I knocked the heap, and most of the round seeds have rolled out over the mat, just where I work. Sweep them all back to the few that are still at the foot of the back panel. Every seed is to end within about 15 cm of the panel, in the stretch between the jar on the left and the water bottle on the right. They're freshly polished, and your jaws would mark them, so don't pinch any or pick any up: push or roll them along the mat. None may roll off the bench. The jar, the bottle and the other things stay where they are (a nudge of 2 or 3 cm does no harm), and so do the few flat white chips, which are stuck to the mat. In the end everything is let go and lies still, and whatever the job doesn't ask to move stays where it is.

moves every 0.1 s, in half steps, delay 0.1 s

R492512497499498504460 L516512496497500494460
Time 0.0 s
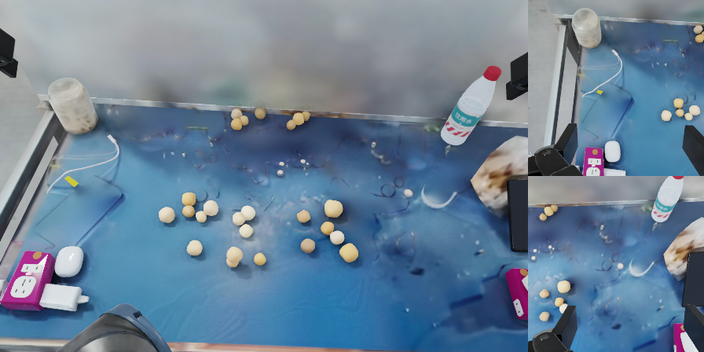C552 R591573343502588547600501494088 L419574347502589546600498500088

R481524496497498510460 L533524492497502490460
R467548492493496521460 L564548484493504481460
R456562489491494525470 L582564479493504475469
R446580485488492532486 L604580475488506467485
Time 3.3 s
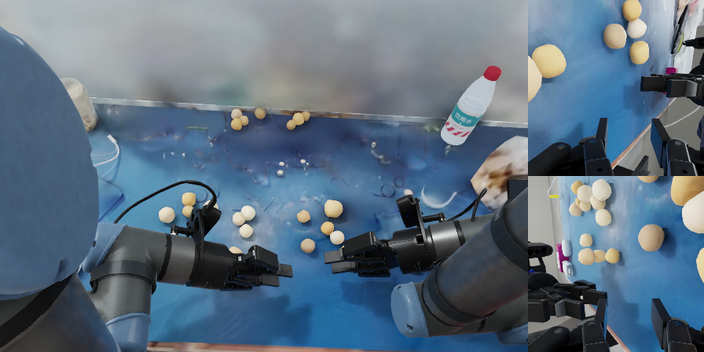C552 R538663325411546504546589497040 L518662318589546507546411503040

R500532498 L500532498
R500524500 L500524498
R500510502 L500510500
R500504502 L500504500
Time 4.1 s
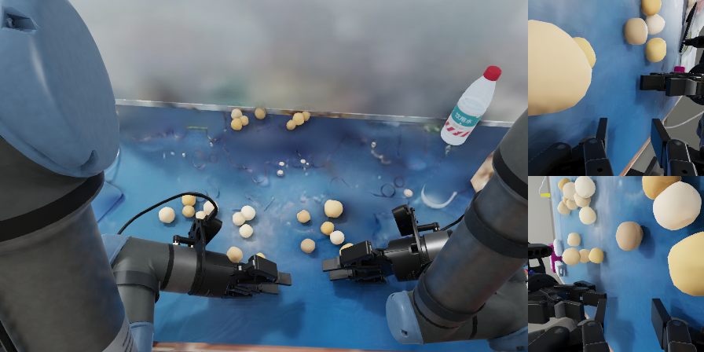C552 R538667325411546504546589497040 L518666318589546507546411504040

R500502500502502500500 L500502500
R500504500 L500504500
R502506500 L500506500
R500504500 L500506500
R500504500 L500504500
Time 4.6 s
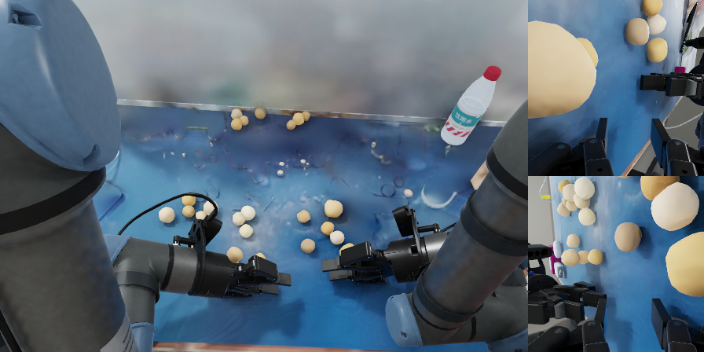C552 R538668325411546505546589498040 L518667318589546507546411503040

R500504500 L500504500
R500506500 L500504500
R500506500 L500506500
R500504500 L500506500
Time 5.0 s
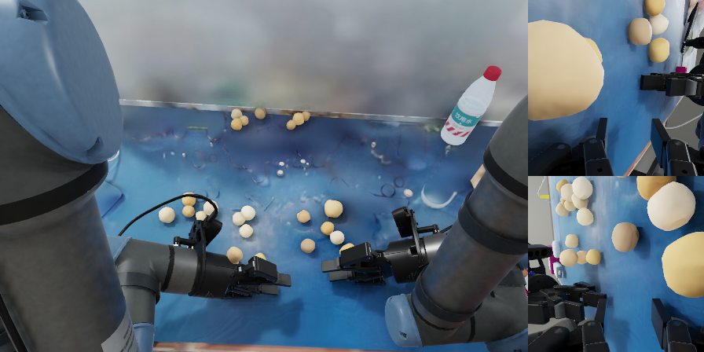C552 R538669325411546505546589497040 L518668318589546507546411503040

R500504500 L500506500
R500504500 L500504500
R500500500 L500500500
hold
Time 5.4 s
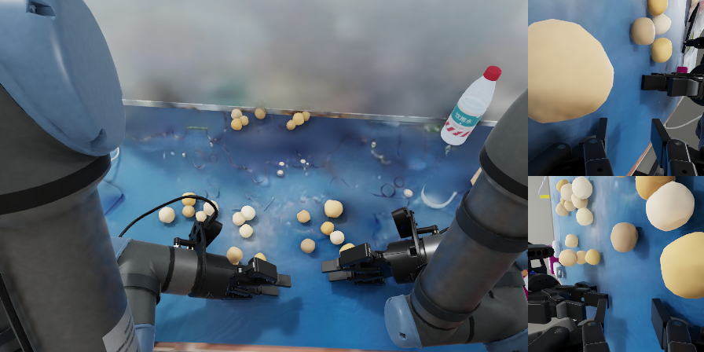C552 R538669325411546505546589498040 L518669318589546507546411503040

R500498500
hold
hold
hold
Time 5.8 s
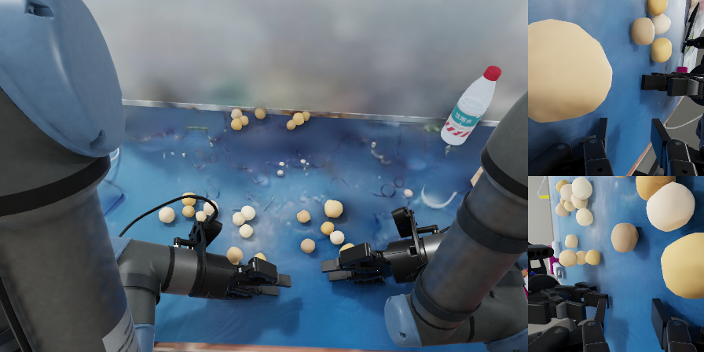C552 R538669325411546505546589497040 L518669318589546507546411503040

hold
R500496502 L500498502
R501492506 L499496506
R501494520500496500500 L499496522500502500500
R500498532 L497500539
R501500552500494502500 L496500561500504502500
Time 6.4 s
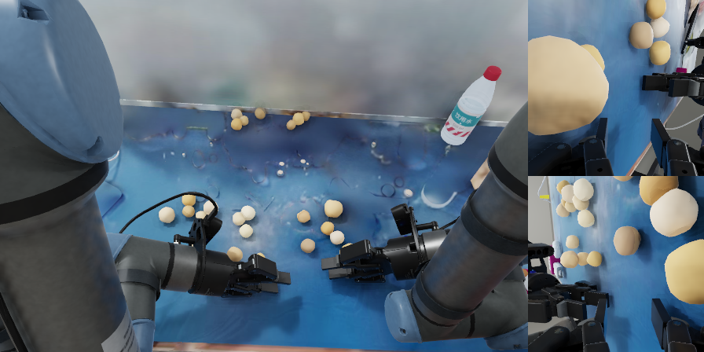C552 R538668328411546503546589498040 L518668321589546506546411504040

R500500563500492502500 L493500573500504502500
R498498581502492500500 L491500590500506500500
R495496587502492500500 L492500598
R494498594 L493500604500506500500
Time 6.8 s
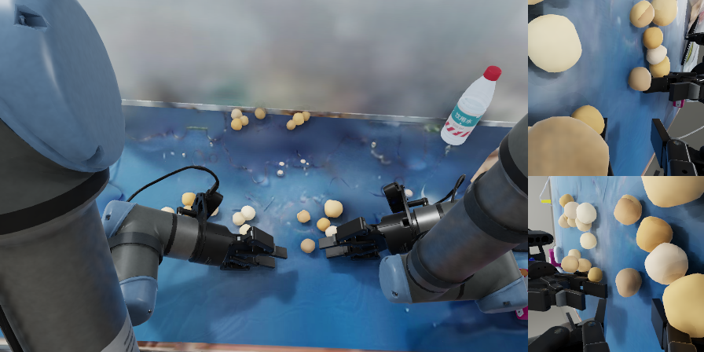C552 R537668341411546500546589500040 L517668337589546503546411502040

R494498594500494500500 L495500603
R494500592 L495500603502506500500
R492500594 L497502601
R492502594 L497500603500504500500
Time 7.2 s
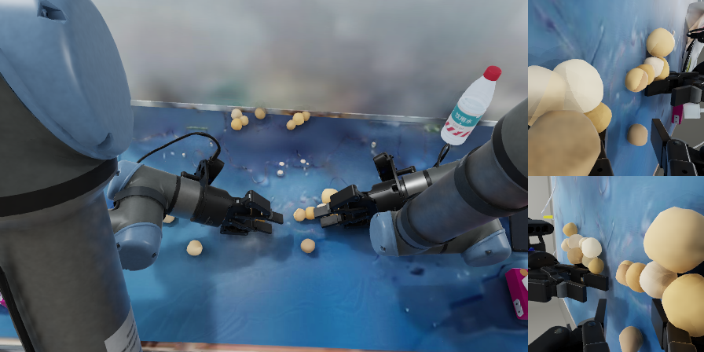C552 R536668358411546497546589502040 L516668356589546501546411501040

R492502596 L497502603
R492504596500504500500 L497500605500504500500
R492504598 L497502603
R494502598500508500500 L499500605
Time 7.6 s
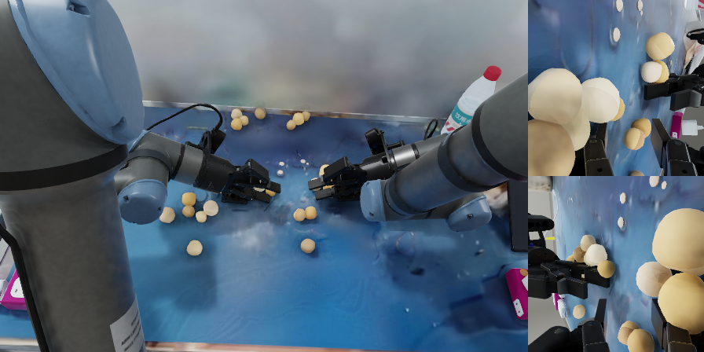C552 R535668376411546499546589501040 L515668375589546499546411500040

R497502599500508500500 L499502603500502500500
R499502599500512500500 L499500605
R499502601500512500500 L499500605
R502502595500512500500 L500500597
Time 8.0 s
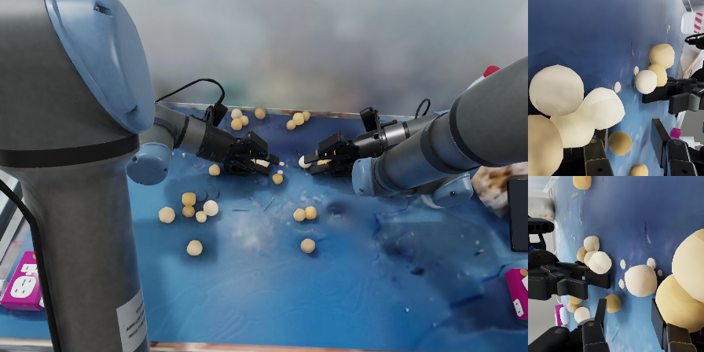C552 R534668392411546503546589499040 L515668392589546498546411499040

R503504588500512500500 L499502589
R505504568500510500500 L501502568
R505502554500508500500 L501502554
R505492526 L501492524
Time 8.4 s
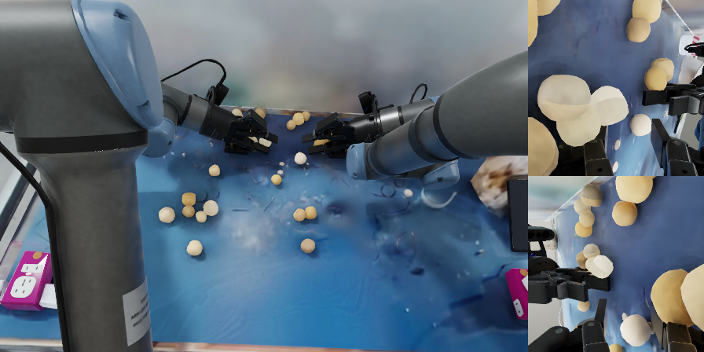C552 R534668408412546510546589495040 L515668408589546498546411499040

R503484508 L499484506
R502462488 L500460488
R502444484500498500500 L500444484
R499434480 L499434480
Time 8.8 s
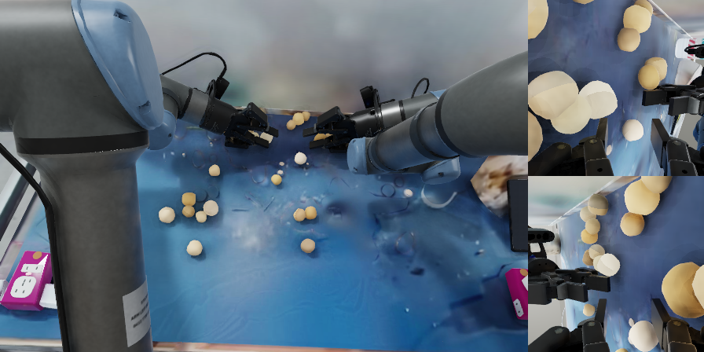C552 R534662407412546510546589495040 L515662408589546498546411500040

R499434480500496502500 L499438480
R500458488 L500460486
R499480494 L499484494
hold
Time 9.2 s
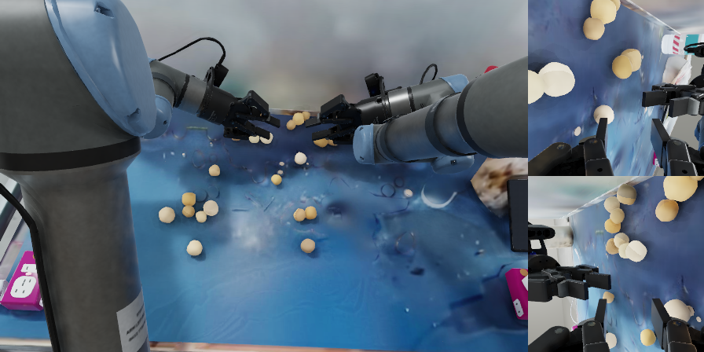C552 R534654405411546508545589496040 L515654406589546498546411499040

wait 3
R497498478 L495498476
R490496457500498500500 L490496453
R481494416500496500500 L481492412
R472492393500492498500 L475492386500498500500
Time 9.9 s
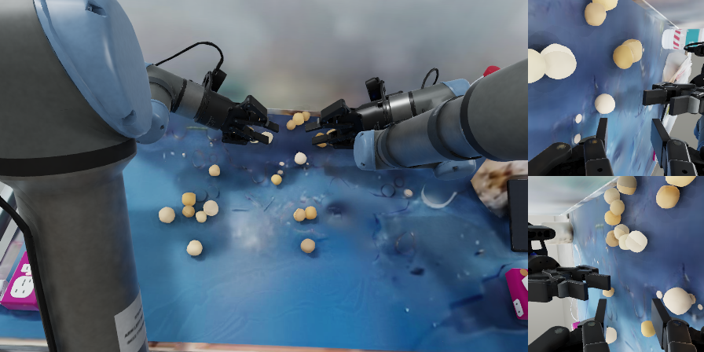C552 R533654398411546508545589496040 L513654398589546498546411500040

R466492361500492498500 L468492357500496500500
R463494352500492500500 L466492345500494500500
R462498344500492500500 L463496337502494502500
R462500344500492500500 L465500337502494502500
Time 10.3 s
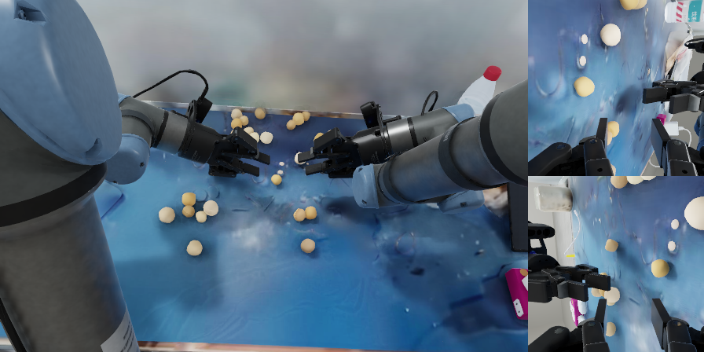C552 R526653371411546503546589498040 L507653370589546501546411502040

R462504344502490500500 L463504337502494500500
R462508344500492500500 L465506337
R466510357500492500500 L467508351500496500500
R469510371500494500500 L471510367500496502500
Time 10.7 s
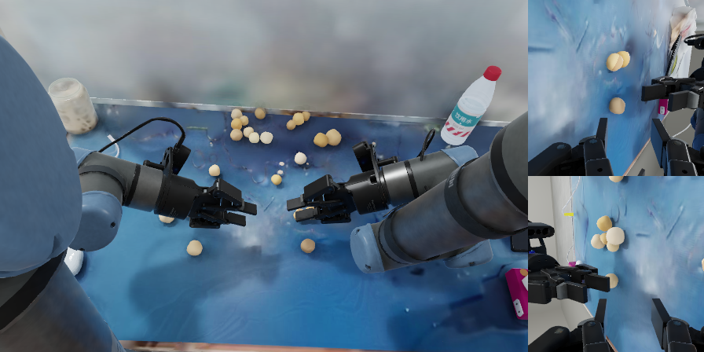C552 R519654342411546498546589501040 L501654340589546504546411502040

R478508408 L478508404
R484508436500496500500 L485506433
R492506471 L492502471
R496504488 L496502488
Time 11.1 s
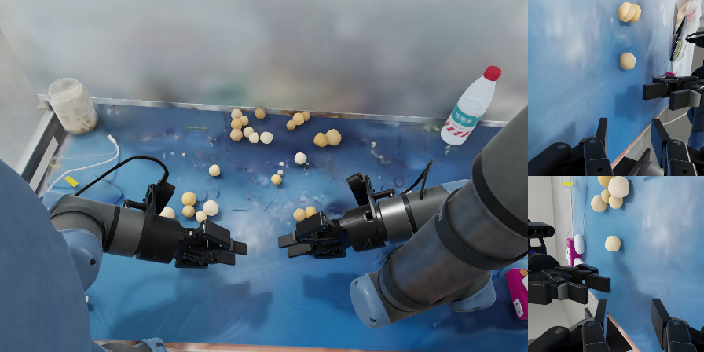C552 R516655329411546496546589502040 L498655326588546505546411503040

hold
hold
hold
hold
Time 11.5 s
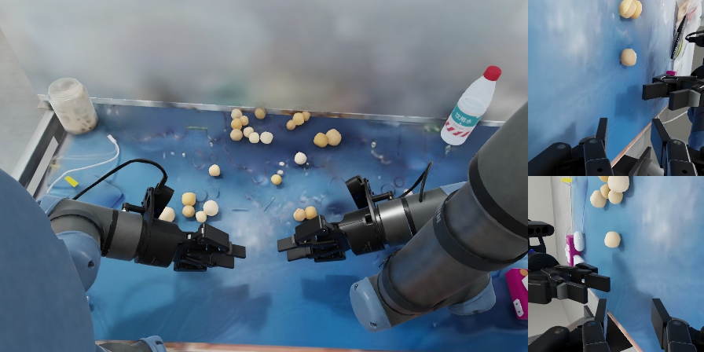C552 R516655329411546496546589502040 L497655326588546505546411503040

R499512490 L501510490
R499522480500502498500 L501518480
R501540474 L503536475
R501548478 L501546480500498500500
R500552486 L500550486
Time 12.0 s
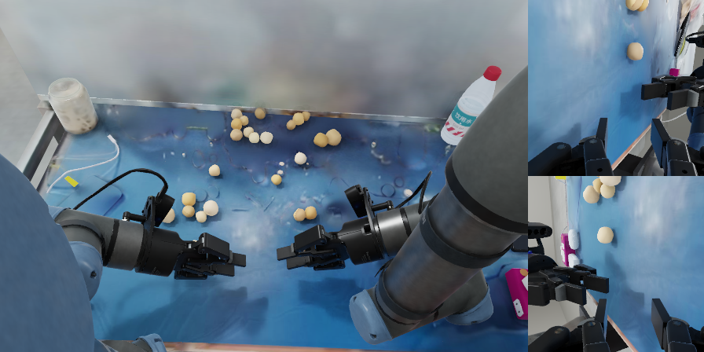C552 R516660326411546497546589502040 L498660323588546505546411503040

R501546492498498500500 L499544492
R500532500 L500532500
R501520506 L501522504
R499508522500502500500 L501510520
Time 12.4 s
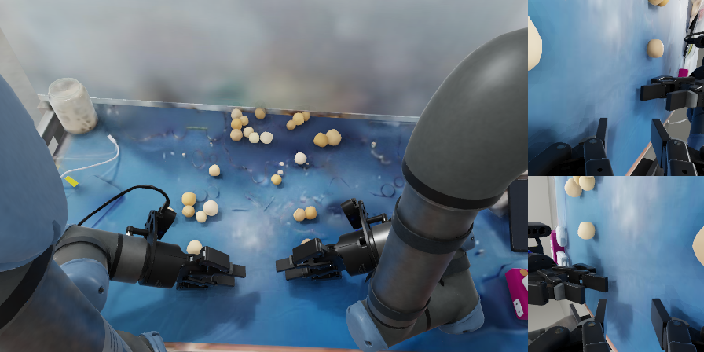C552 R516668325411546496546589502040 L498667322588547506546411503040

R499506536 L500504534500502498500
R497502557500506500500 L498500561
R499500571502506500500 L497500573500504500500
R499498587500508500500 L498500591
